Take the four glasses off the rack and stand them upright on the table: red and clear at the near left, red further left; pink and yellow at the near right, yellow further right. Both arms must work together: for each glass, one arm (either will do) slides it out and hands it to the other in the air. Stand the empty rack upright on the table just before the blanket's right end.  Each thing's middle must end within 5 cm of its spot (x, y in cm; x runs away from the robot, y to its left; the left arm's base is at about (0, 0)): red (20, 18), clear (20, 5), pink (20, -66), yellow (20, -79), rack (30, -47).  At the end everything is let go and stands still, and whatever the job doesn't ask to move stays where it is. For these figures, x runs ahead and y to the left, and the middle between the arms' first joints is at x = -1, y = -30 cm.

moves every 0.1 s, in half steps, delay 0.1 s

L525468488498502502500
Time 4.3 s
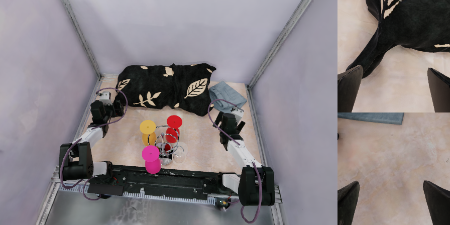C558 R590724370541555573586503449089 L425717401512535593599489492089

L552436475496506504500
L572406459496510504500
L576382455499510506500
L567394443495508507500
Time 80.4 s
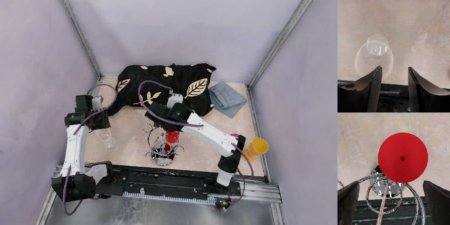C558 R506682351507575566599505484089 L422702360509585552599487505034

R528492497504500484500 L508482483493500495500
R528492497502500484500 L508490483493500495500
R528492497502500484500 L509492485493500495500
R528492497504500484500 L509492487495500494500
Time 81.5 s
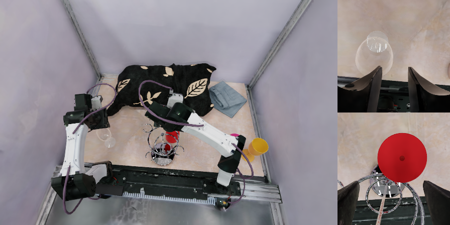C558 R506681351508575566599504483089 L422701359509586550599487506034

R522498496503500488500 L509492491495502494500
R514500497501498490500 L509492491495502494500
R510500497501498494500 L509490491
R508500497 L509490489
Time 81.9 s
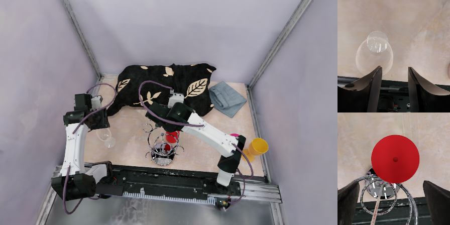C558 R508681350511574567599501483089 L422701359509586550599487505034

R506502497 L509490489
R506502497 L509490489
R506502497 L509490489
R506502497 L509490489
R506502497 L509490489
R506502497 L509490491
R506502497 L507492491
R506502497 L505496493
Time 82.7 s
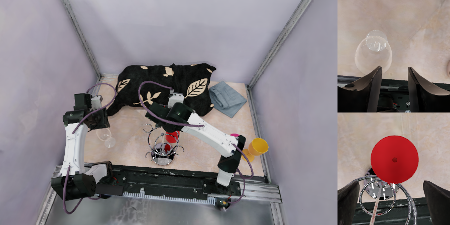C558 R508681351511573567599500484089 L422700359510586550599486505034

R506502497 L503500494
R504500498 L504498496
R504500498 L504498496
R504500498 L504498496
R504500498 L504498498
R504500498 L502498498
R504500498 L504498498
R504500498 L504498498
R504500498 L502498498
R504500498 L502498498
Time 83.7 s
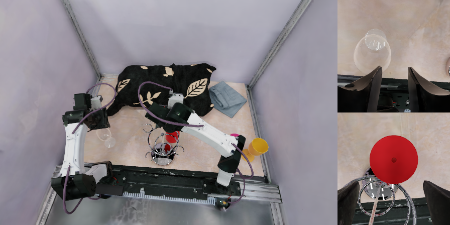C558 R509681350512573567599499484089 L423700358511586549599485505034

R504498498 L504498498
R502498498 L504498498
R502496498 L504498498
R502494498 L504498498
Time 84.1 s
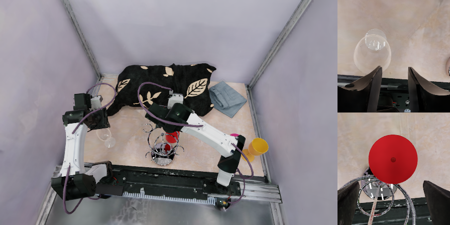C558 R509682350512573567599498484089 L423700358511586549599485505034

R505514512498500504500 L504498498
R508532523497502506500 L502498498
R506532526497502506500
R497526534499502512500
R489520533501500514500
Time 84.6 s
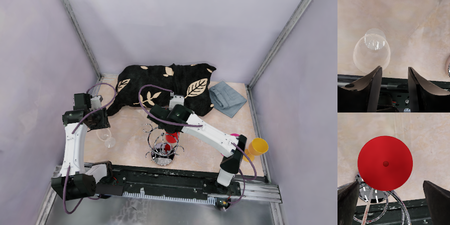C558 R512687352515574566598494483089 L423700358511586549599485505034

R487522529501498514500
R486512523501498514500
R484508522501498514500
R486506521499498514500
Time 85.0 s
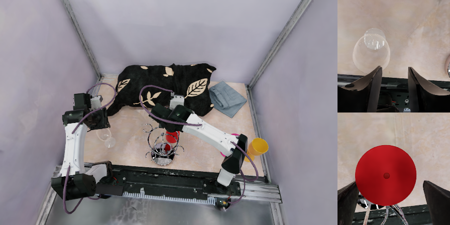C558 R512691355515574566599494484089 L423700358511586549599484505034

R490508521499500514500
R490508521499500512500
R490508519499500512500
R488506517499500514500
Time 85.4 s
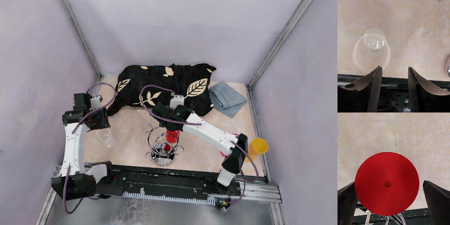C558 R512693357515574566599495484089 L423700358511586549599484505034

R487502513501500510500
R487496511503500508500
R487492507503498508500
R489492509503500508500
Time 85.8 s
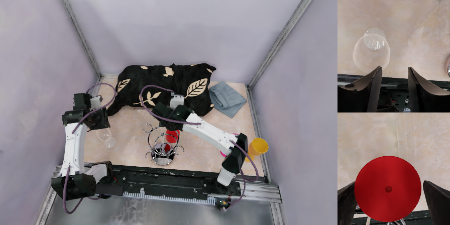C558 R512694358514574566599495484089 L423700358511586549599484505034

R489492509503500508500
R489492509503500508500
R489492509503500508500
R489492509503500508500
R489492509503502508500
R489492509503502510500
R491492509503502508500
R491492509501502508500
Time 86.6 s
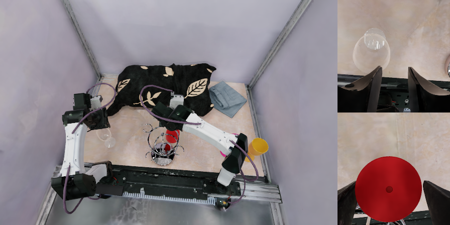C558 R512694359514574566599495485089 L423700358511586549599484505034

R491492509501502508500
R493492507501502508500
R491492507501500508500
R491492507501500508500
R491492507501500508500
R490492505501500508500
R490492505501500508500
R490494505501500508500
R492494505501500506500
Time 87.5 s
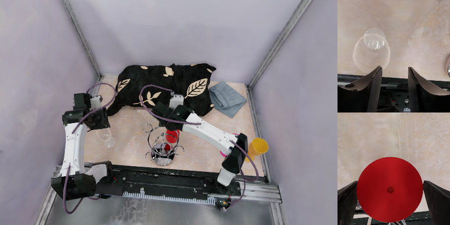C558 R512694359514573567599496485089 L423700358511586549599484505034

R492494505501500506500
R492494503501500506500
R492494503501500506500
R492494503501500506500
R494494505501502506500
R494494505501502506500
R494494503
R494494503
R494494503
R494494503
R494494503
R494494503501500506474
R494494503501500506474
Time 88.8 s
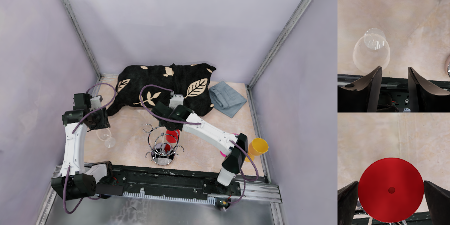C558 R511694359513573567599496485083 L423700358511586549599484505034

R494494503500500504481
R498494502500500504485
R498494502500500504485
R498494502500500504485
R506474497502502504490 L510502503504498496500
R514454495505502506490 L521502506505496491500
R520452496505502506490 L537498509508496481500
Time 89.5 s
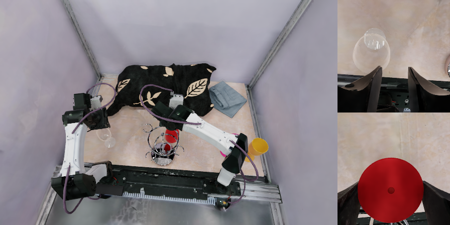C558 R511692359511573567599498485078 L423700358511586549598484506034

R530460497 L549496511509496473500
R531472507500502502490 L557494513509496467500
R524478520500500504490 L561494512509496463500
R525480532 L564494514506496461510
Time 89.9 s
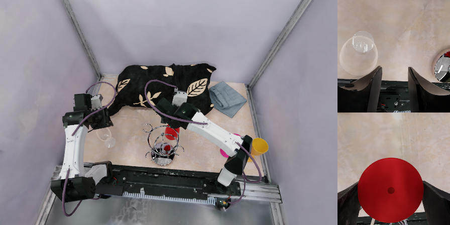C558 R514687361510572569598503483078 L429697359520582554596472507034

R525480536 L566492514506496461510
R524478544500496500490 L565488512506496459508
R523478548 L563486512506496459500
R527474552503494510490 L561484512506496459500
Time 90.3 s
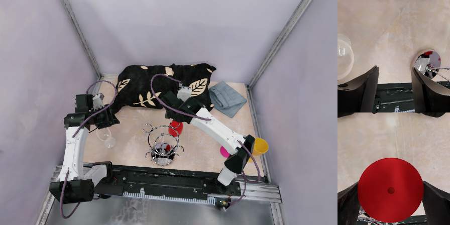C558 R518686366511573568598502482078 L436695360531576557590458507043

R529478555502492522490 L561482512506496459500
R521476552505490534490 L561480512506498459500
R510468543508488545490 L559480512506498459500
R493470531509486551490 L557476513506498459500
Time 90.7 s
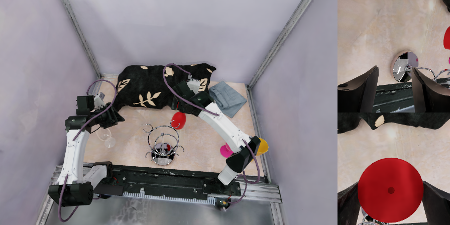C558 R525682375505573568597512480078 L443691361542568560582443508044

R478474526509486555490 L555474513504500459500
R472482525509484557490 L553472511504500459500
R470484521509484557490 L553470511504500459500
R469478517510484559490 L553472509504502457500
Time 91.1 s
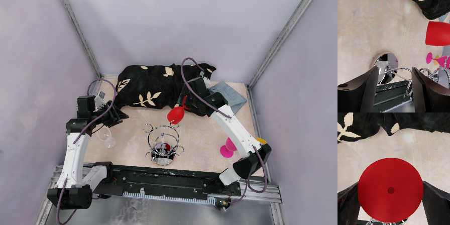C558 R527679378486569571592536483078 L450686362552558563571429507044

R469470515512484561490 L551468509504502457500
R469464511514484561490 L547464510506502459500
R471464507512484561490 L547460508506502459500
R472464503512484561490 L545460506506504459500
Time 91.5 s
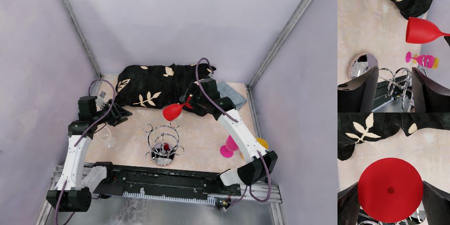C558 R527677380468561572581558487078 L456681363561547564557418506044

R474462498512482561490 L543458506504504459500
R475462492512482561490 L541458506504504459500
R475458488512480561490 L541456504504504459500
R477456486512478561490 L540454502504506459500
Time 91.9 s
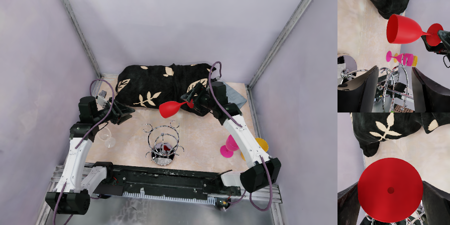C558 R527675379452549572564576490078 L461675364568534564541409505044

R480454482512478561490 L538452500504506459500
R482454478510476561490 L535450505506504459500
R481454474510476559490 L533452507506502459500
R481452468510474559490 L535450509504500459500
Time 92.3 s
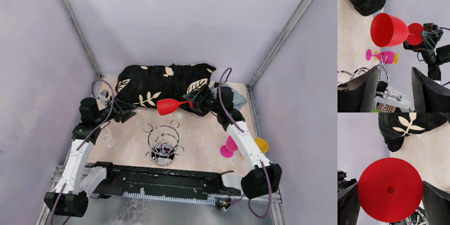C558 R528672378438534571542590494078 L466668364574521564524403504044

R480452464509472557490 L537450511504500459500
R474454462509472551490 L539454512505500463500
R470456463510474543490 L538462515503498470500
R471460465509476535490 L532470517504496474500
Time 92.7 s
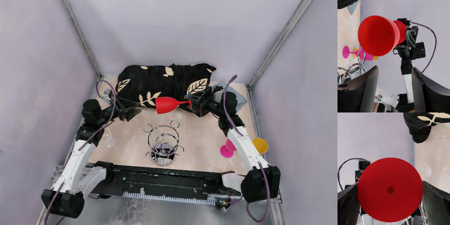C558 R526669375427516566519598497078 L472661363579508560508400502044

R473468466509478529490 L526480520502494480500
R479476472506482522490 L516490519502492484500
R484488479505488514490 L507494515503492490500
R487500487503492508490 L501498512503494494500
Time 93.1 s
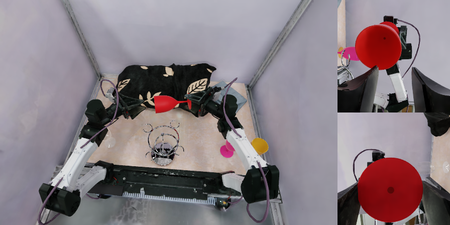C558 R524665372422506563507600499078 L476657364580500559499400502044

R489510493500494502490 L499502510502496498500
R490518497 L499502508
R490522501496496498490 L501502506
R490522499 L500500504
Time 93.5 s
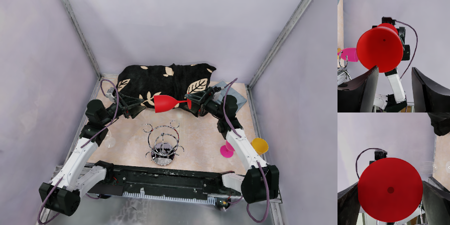C558 R524664372422504563505600500078 L476657364580500560498400502044

R490522499
R490522499 L500500504
R490522501
R490522499
R492522501 L500500504
R494520501 L500500504
R494520501 L498500504
R494520501 L499500506
R494522501 L498500504
R494520501 L498500504
R494520501 L498500504
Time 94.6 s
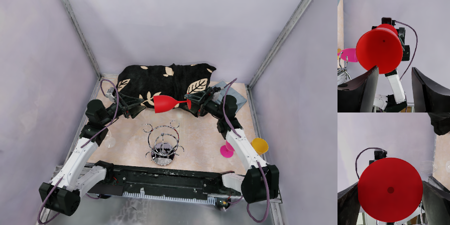C558 R524665372422504562505600499078 L476657364580500560498400502044

R494514501 L500500504
R494514501 L500500504
R494514501 L500500504
R494514499
R494512499
R494512499
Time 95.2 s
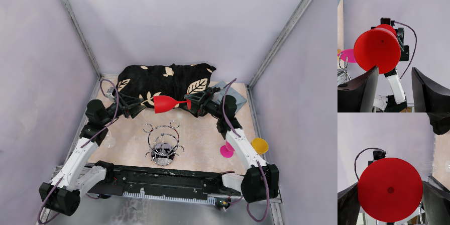C558 R524665372422505562505600499078 L476657365579499561498400501044

R494512499
R496512500 L500504502
R496512500 L500506502
R496512500 L500508500
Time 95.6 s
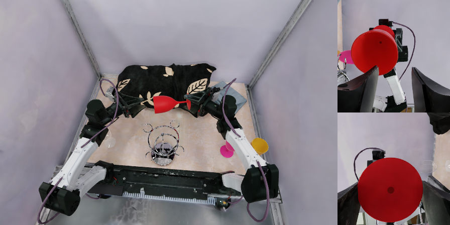C558 R524666372422505562505600499078 L476656365579498561497400500044

R496510500 L500508500
R496510498 L500508500
R496508498 L500508500
R496508498 L500506500
R498508500 L500506500
R498508500
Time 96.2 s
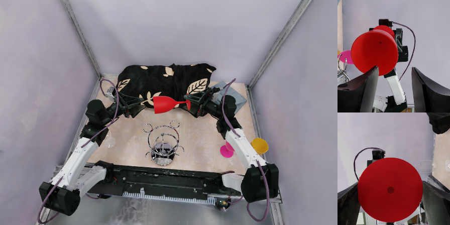C558 R523666372422505562505600498078 L476657365579498561497400501044

R498508500
R498508500
R498508500
R498506500
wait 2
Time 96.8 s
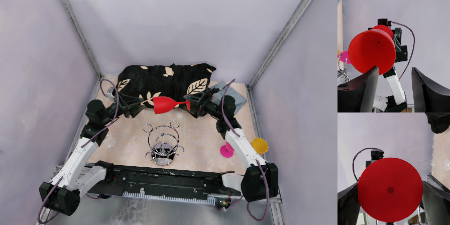C558 R523667372422506562506600497078 L476657365579498561497400501044

R498496496
R498496496
R498496498
R498496498
R498496498
R498496498
R498496496 L525502512500500504500
R498496498 L548502524501500508500
L561500532501498510500
L555482531509494505500
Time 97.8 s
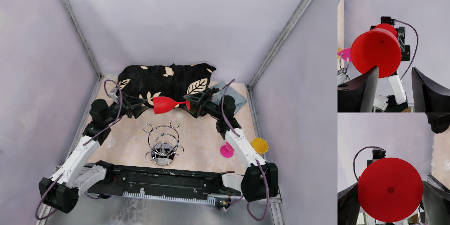C558 R523667372421506562506600497078 L481660366581502559499400505044

L538462524516492500500
R497498494 L529454511520492498500
R491496489502494500490 L528450501520498498500
R491498487502492500490 L532448495520504496500
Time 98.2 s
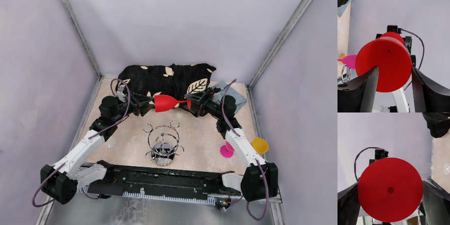C558 R525667374424506564506600498078 L486662371577506564502400507044

R486502483500492500490 L535452493520508496500
R484502481500490500490 L539454488518510496500
R482504478500488498490 L543454484518512496500
R480504476500486498490 L540456478518516496500
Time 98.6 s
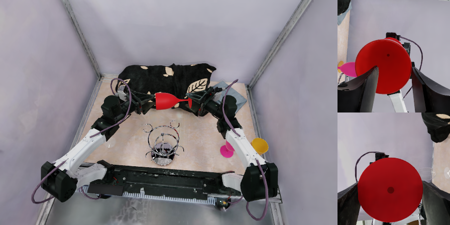C558 R526667376426505567505600498078 L488662374573505568501400506044

R477504472500484498490 L538462472514520499500
R475504470500482498490 L535468467510524499500
R475504468500482498490 L535468465510526499500
R475504468500480498490 L535468465510526499500
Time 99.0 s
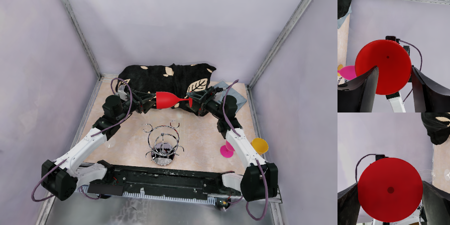C558 R527667376427505568505600498078 L488661375572505569501400506044

R475504468500480498490 L535468463510526499500
R475504468500480498490 L535468463510526499500
R473504468500480498490 L535470463510526499500
R473504468500480498490 L535468463510526499500
R473504468500480498490 L535468463510526499500
R473504468500480498490 L535468463510526499500
R473504468500480498490 L535470463510526499500
R473504468500480498490 L535468463510526499500
R473504468500480498490 L535468463510526499500
R473504468500480498490 L535468463510526499500
R473504468500480498490 L535468463510526499500
R473504468500480498490 L500500500500500500500
R473504468500480498490
R473504468500480498490
R473504468500480498490 L504504500
R475504470500482498490 L506504499
R477504472500482498490 L506504497
R479504472500482498490 L507502493
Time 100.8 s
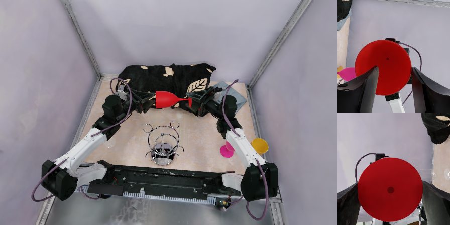C558 R526667376427505568505600498078 L487661376571505571501400506044

R479504472500484498490 L509502491
R481504474500484498490 L509502491500506500500
R481504474500484498490 L509502491500506500500
R481504474500484498490 L509502491500506500500
